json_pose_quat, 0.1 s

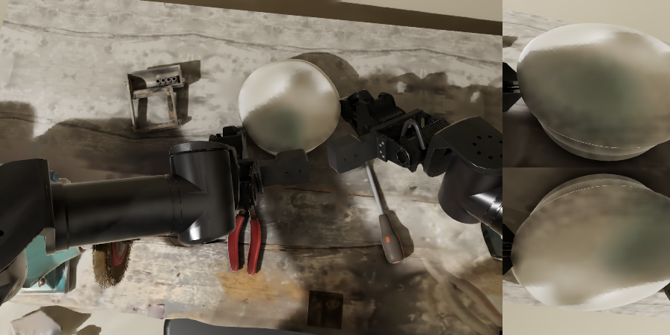R 606 -160 40, 63 42 -66, 66 15 73, 0. L 555 41 37, 74 -9 -66, -67 -16 -73, 0. Camera 232 20 883, 29 -1 -96, -2 -100 0
{"right": {"position": [0.606, -0.160, 0.040], "rotation": [0.149, 0.523, 0.744, 0.388], "gripper": 0.000}, "left": {"position": [0.555, 0.041, 0.037], "rotation": [0.234, -0.683, 0.605, -0.336], "gripper": 0.000}}

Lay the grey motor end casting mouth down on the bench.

{"right": {"position": [0.598, -0.148, 0.036], "rotation": [0.135, 0.512, 0.750, 0.395]}, "left": {"position": [0.553, 0.033, 0.036], "rotation": [0.228, -0.679, 0.607, -0.344]}}
